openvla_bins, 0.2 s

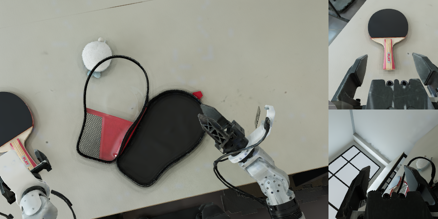R 83 7 784, -72 -68 -11, 15 -32 94, 61. L -333 125 863, -51 -44 73, 79 -58 21, 83. Camera 949, 0 -35 -94

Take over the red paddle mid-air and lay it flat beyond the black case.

done
